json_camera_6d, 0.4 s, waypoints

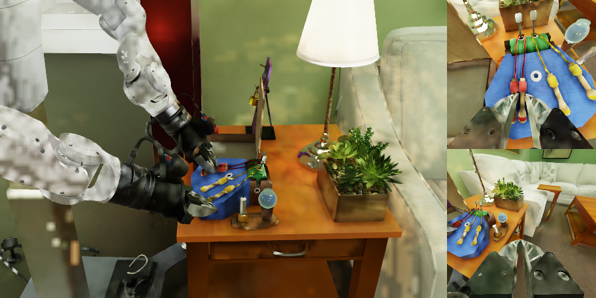R -29 126 866, 78 30 55, 39 45 -80, 7. L -28 53 1175, 57 73 38, -13 54 -83, 13. Camera 681, 0 -87 -49
{"right": {"position": [-0.029, 0.126, 0.866], "rotation": [0.491, -0.840, -0.232, 0.391, 0.450, -0.803], "gripper": 0.007}, "left": {"position": [-0.028, 0.053, 1.175], "rotation": [0.811, -0.427, -0.401, -0.129, 0.538, -0.833], "gripper": 0.013}}

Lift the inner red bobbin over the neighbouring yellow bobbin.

{"right": {"position": [-0.029, 0.126, 0.866], "rotation": [0.491, -0.840, -0.232, 0.391, 0.450, -0.803], "gripper": 0.007}, "left": {"position": [-0.028, 0.054, 1.174], "rotation": [0.812, -0.429, -0.396, -0.122, 0.539, -0.834], "gripper": 0.002}}
